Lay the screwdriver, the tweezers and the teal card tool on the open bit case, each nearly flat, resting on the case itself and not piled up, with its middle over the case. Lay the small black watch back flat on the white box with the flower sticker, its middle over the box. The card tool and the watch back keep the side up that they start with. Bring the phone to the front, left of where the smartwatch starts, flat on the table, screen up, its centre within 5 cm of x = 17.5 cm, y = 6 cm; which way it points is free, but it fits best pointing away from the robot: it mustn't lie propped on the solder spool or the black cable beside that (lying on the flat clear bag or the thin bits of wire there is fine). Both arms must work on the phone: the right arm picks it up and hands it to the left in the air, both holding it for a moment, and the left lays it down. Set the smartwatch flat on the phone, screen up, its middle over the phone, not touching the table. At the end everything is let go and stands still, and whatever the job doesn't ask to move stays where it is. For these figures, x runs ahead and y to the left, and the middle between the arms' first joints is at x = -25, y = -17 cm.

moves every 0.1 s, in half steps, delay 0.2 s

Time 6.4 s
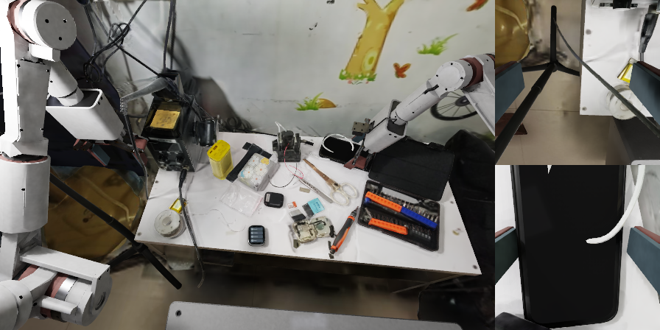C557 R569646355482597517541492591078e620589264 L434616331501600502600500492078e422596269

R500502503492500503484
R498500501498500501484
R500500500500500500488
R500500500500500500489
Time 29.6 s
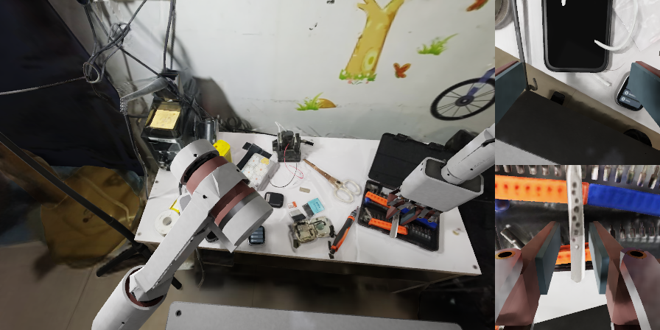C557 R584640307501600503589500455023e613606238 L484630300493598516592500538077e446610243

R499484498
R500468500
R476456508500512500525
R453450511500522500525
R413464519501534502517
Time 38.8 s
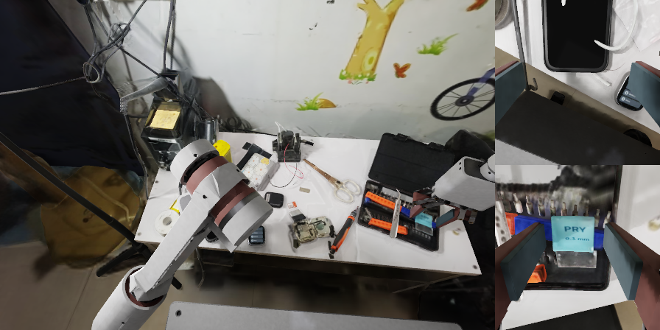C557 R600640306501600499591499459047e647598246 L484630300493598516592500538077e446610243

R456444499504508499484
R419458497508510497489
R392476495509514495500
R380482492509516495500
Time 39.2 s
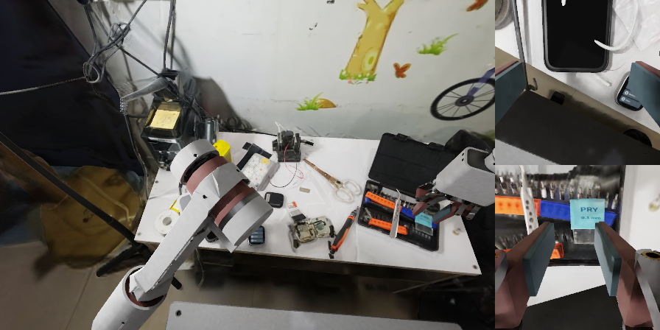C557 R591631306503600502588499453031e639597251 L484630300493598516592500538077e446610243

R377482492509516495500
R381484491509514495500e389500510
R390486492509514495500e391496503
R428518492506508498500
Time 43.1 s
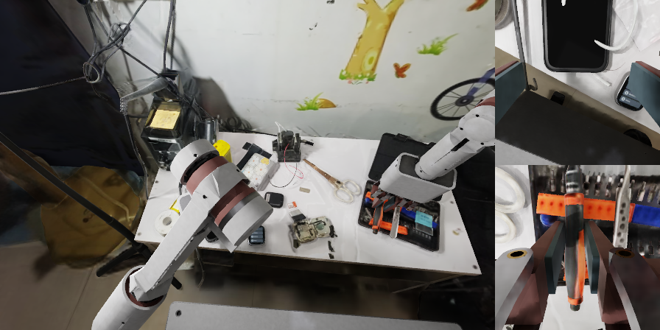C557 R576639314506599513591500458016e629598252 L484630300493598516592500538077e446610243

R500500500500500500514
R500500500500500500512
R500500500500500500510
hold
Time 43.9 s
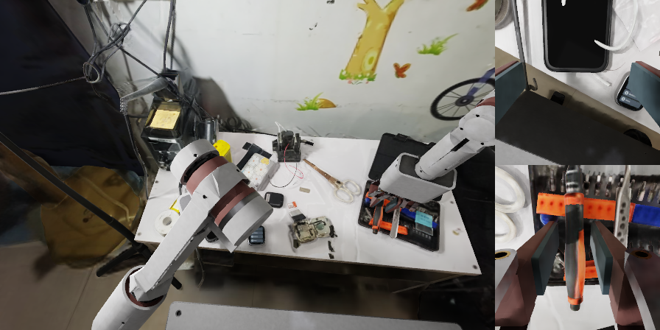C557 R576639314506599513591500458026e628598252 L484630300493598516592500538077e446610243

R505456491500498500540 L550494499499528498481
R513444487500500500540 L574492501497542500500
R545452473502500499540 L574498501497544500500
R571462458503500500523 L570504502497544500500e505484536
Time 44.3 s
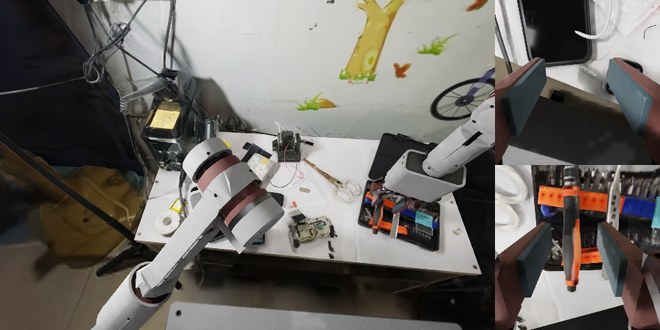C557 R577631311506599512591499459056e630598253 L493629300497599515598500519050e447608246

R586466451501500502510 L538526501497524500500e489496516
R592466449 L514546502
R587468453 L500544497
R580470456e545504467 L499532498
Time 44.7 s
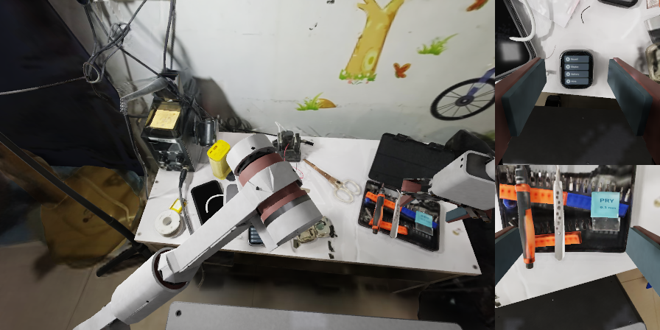C557 R591623303505599513591500459077e638598250 L504632301501599515600499499050e448606251

R555480470e527504476 L500516500
R534488481 L497506500
R515494491
R504498499
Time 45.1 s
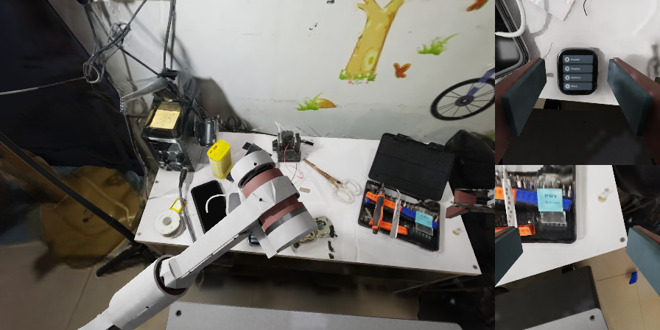C557 R605618294505599513591500459077e647598244 L504637301501599514600499499050e446608249

hold
hold
L504506495
L504512489
L501520492
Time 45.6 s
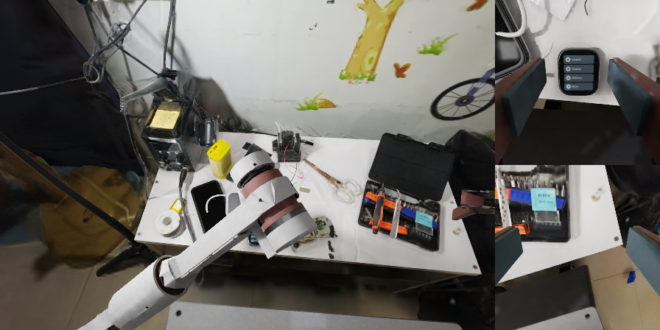C557 R606618294506599513591500459077e648598244 L504638300501599514600499499050e445608248

L499528496
L499524498
L499518498
L500508500500498500473
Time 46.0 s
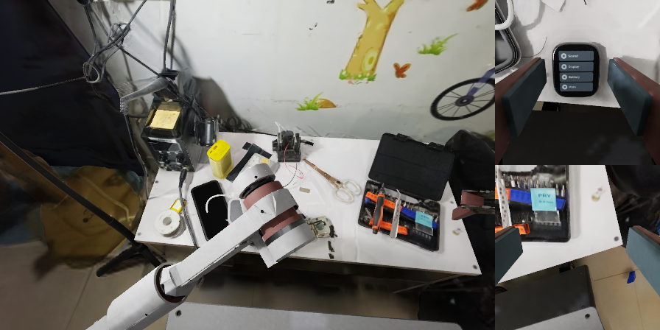C557 R606618294506599513591500459077e648598244 L504642299501599514600499498050e444609246

L497504500500498500473
L500500500500500500482
L500500500500500500489
L500500500500500500489
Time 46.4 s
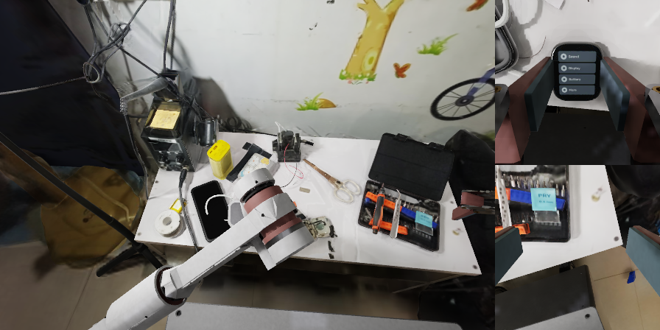C557 R606618294506599513591500459077e648598244 L504643299501599515600499499035e443609245

L500500500500500500489
L500486500
L500470500
L500440503
L500418503
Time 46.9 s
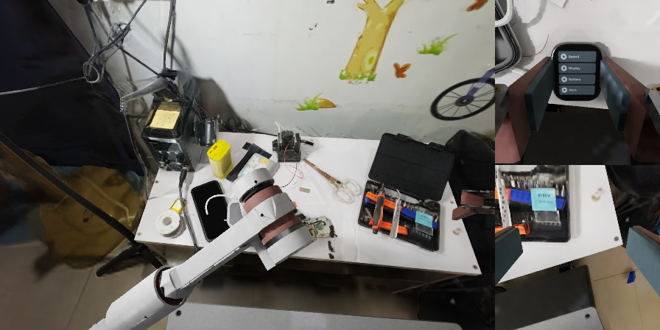C557 R606618294506599513591500459077e648598244 L503642299500599514600500499035e444609246

L470432533502488499490
L439458562502476499490
L416480578500470500490
L410492583500468500490
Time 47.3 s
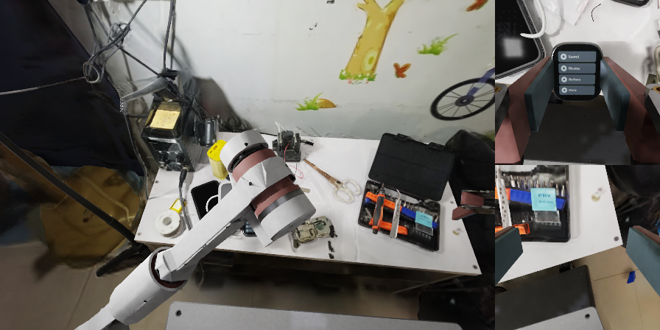C557 R606618294506599513591500459077e648598244 L500629303500599514600499504035e448606252

L408496584500468500490
L410496583500468500490e458482537
L434516559501478502490e460492521
L458536537501486502490
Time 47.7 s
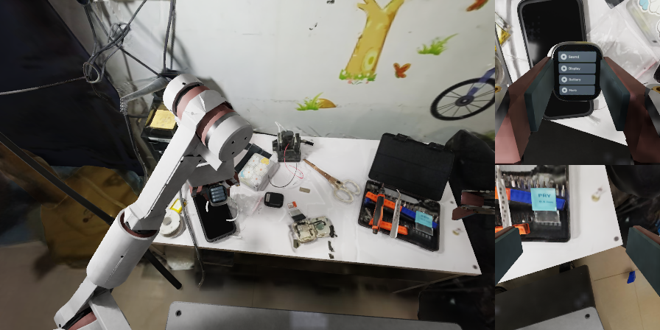C557 R606618294506599513591500459077e648598244 L481627320497599513596500527035e442604258

L480554513498494501490
L494558502
L498546497
L498528497
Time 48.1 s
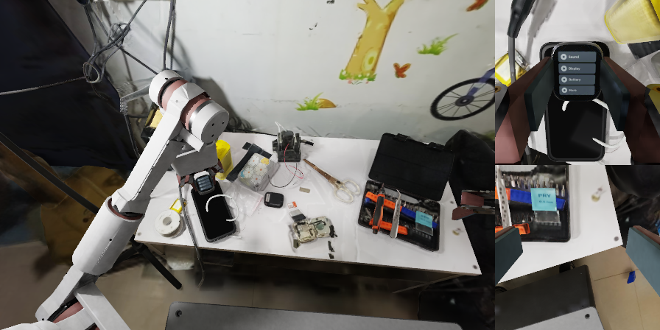C557 R606618294506599513591500459077e648598244 L474634328495599514593499536035e436604259

L499514498
L500504500
hold
hold
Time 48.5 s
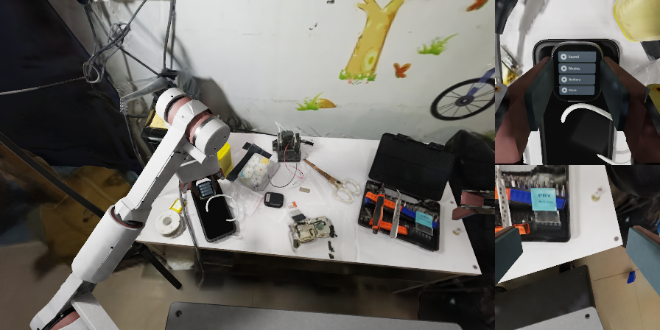C557 R606618294506599513591500459077e648598244 L473640327495599513593500536035e434605256

hold
L500500500502500499514
L500502500500500500513
L500500500500500500511
hold
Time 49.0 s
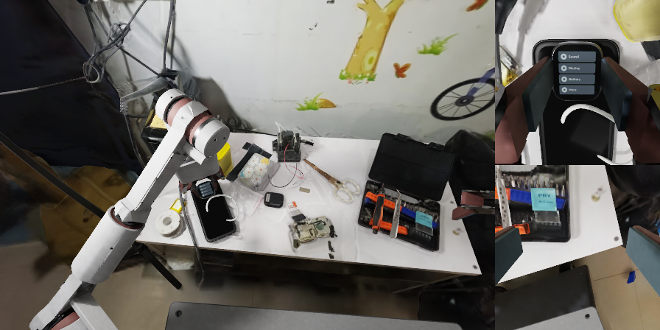C557 R606618294506599513591500459077e648598244 L473640327495599513593500536045e434605256

hold
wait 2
L500486500
L500472500
L504450502
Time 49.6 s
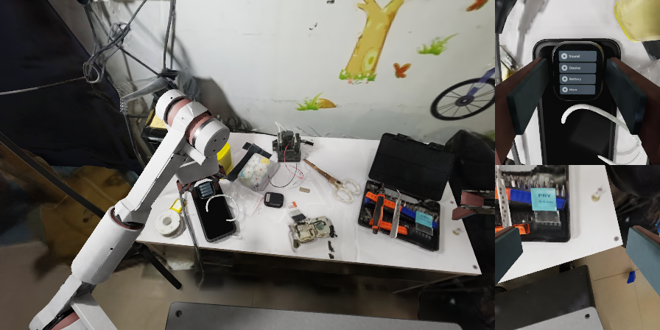C557 R606618294506599513591500459077e648598244 L473640327495599513593500536047e435605257

L510434500
L542452498500474497506
L571476493499448498506
L591488487499440498505
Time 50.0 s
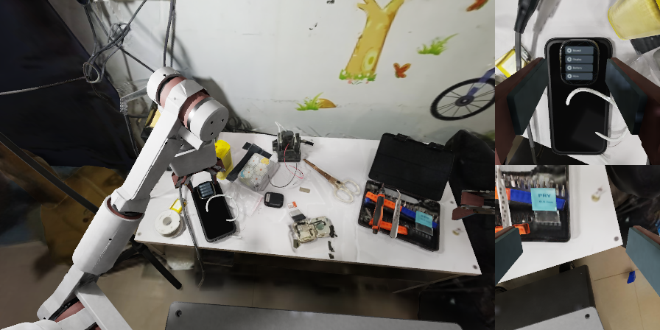C557 R606618294506599513591500459077e648598244 L474630327494599513592500540047e439603260

L606494483498436497500e596476499
L611498483498434497500e588470503
L606498486499434498500
L599502484498440497500
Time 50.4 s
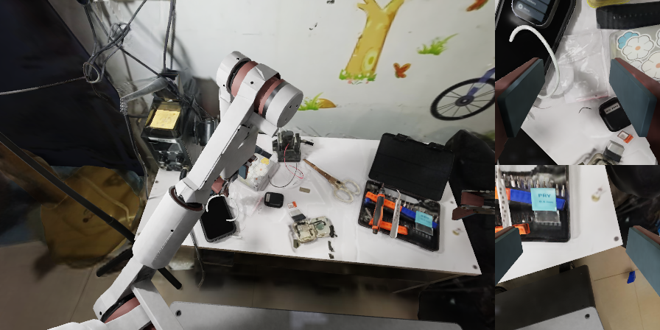C557 R606618294506599513591500459077e648598244 L494628324491599508562500578052e460598260

L589504484498444497500e526470528
L552526492500468500500e490490526
L520546500501492502500
L504548499
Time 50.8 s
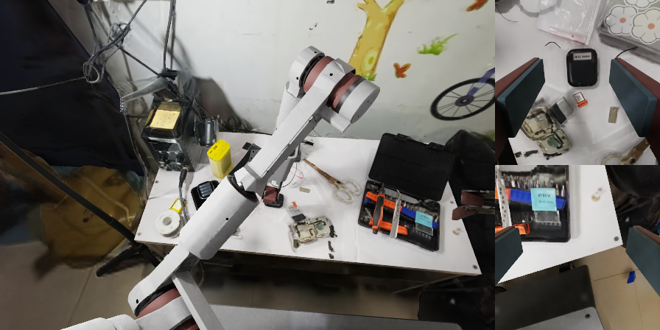C557 R606618294506599513591500459077e648598244 L514629321491600503523500597052e471593262

L500536500e465508514
L499520498e468504517
L494504502
hold
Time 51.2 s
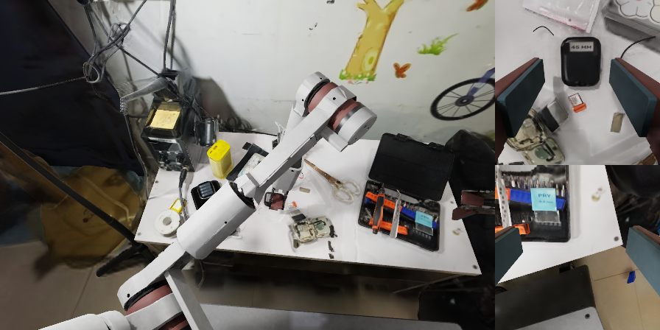C557 R606618294506599513591500459077e648598244 L515639320490599501520501598052e467594263

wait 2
L504512505
L505522509
L502524506e473498521
L500522500e464498525
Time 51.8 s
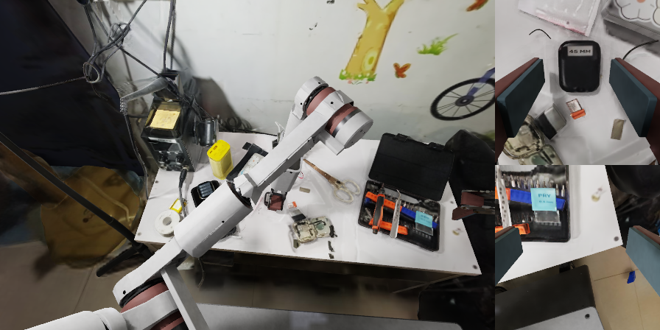C557 R606618294506599513591500459077e648598244 L516641321490599502521500598052e465594265

L494512502501500502471
L498504501500500500471
L498502501500500500480e484494515
L500500500500500500485e484494515
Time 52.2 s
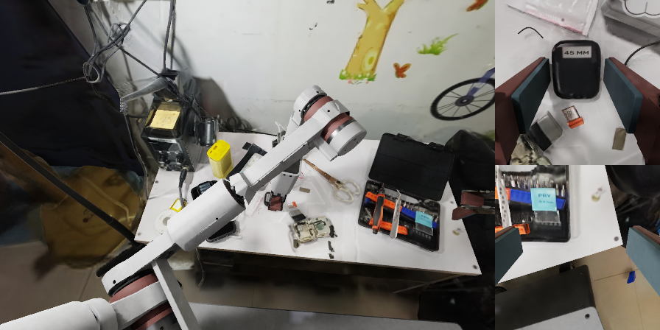C557 R606618294506599513591500459077e648598244 L515643321490599502521500598039e461593268

L498498504501500502485
L500500500500500500485
hold
hold
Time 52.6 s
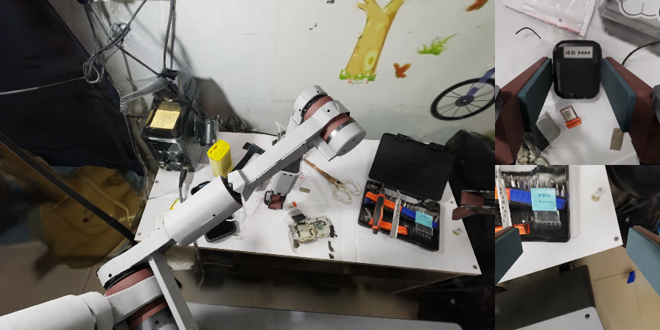C557 R606618294506599513591500459077e648598244 L515643322490599502520500598039e460593269

hold
hold
hold
L500486500
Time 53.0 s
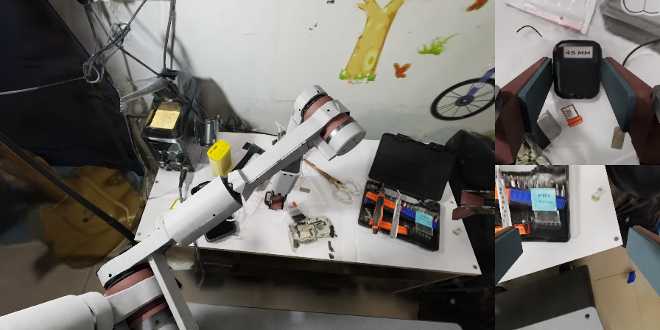C557 R606618294506599513591500459077e648598244 L516643321490599502521500598039e460592269

L500474500
L499448506
L498426507e493468543
L480442543e471458560
L454464581
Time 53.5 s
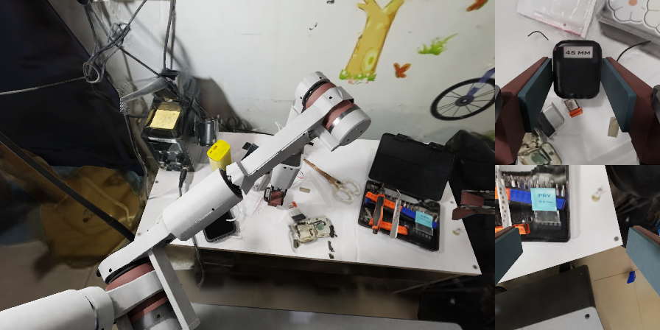C557 R606618294506599513591500459077e648598244 L516636321490600501521501598039e460590272

L449486588
L456502580
L471524548e468480527
L488540517e473496511
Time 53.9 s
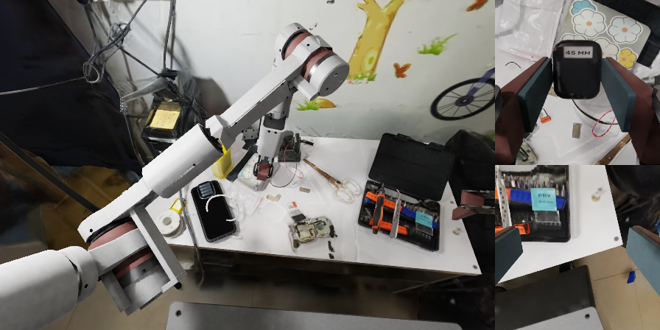C557 R606618294506599513591500459077e648598244 L507630338490599502521500598039e454582283

L495534504
L498522501
L500510500
hold
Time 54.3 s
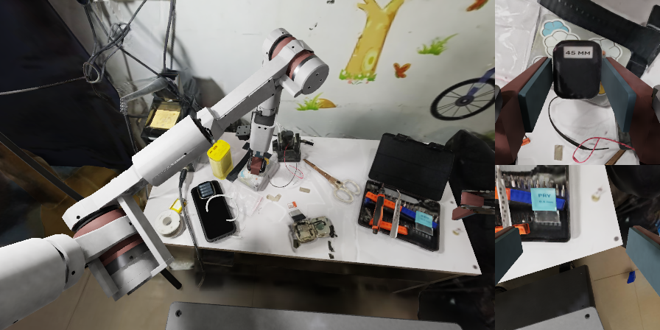C557 R606618294506599513591500459077e648598244 L505635341490599503521499598039e450581285

hold
hold
L500502500500500500514
L500502500500500500510
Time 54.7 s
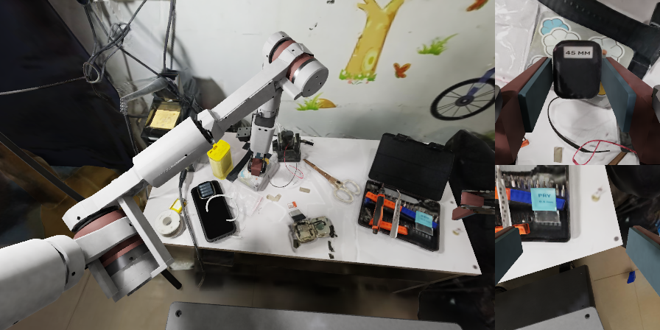C557 R606618294506599513591500459077e648598244 L506636341490599502521500598039e450581285

L500500500500500500507
hold
hold
hold
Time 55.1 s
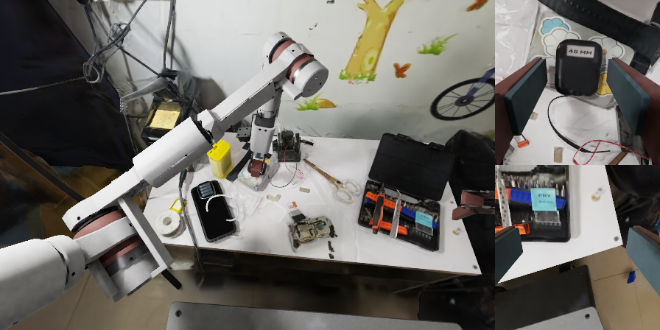C557 R606618294506599513591500459077e648598244 L506636341490600502521500598048e450581285

L502486499
L502472499
L509456488500500500530
L514446476500500500530
L525454440502500499521e505504496
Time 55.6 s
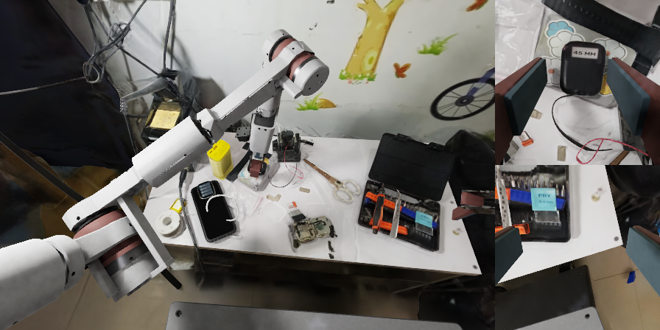C557 R606618294506599513591500459077e648598244 L505632339489599502521500598057e451581285

L533464409502500499505e508520481
L534472397
L535474395
L534472400
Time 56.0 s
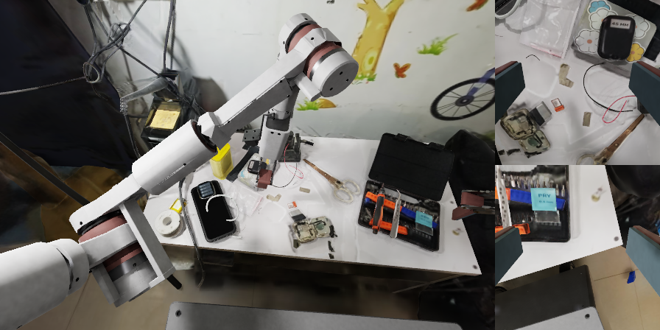C557 R606618294506599513591500459077e648598244 L510623326490599503520499598078e453582283

L532474407
L524482433e546524452
L517490459e541518458
L510496480
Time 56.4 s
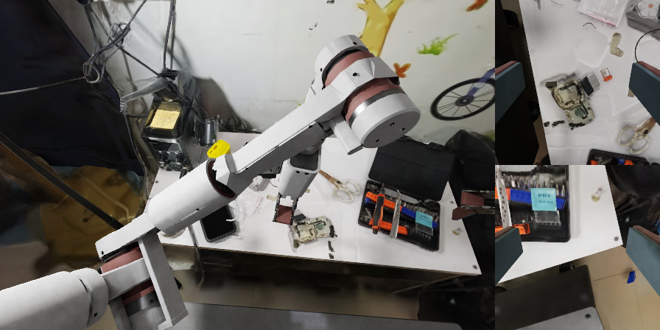C557 R606618294506599513591500459077e648598244 L517617306490599503520499598078e460587276

L502500493
hold
hold
hold
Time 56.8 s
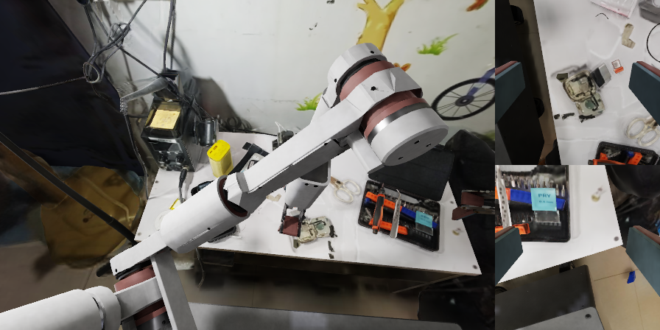C557 R606618294506599513591500459077e648598244 L518617302490599503520499598078e464590271

hold
hold
hold
hold
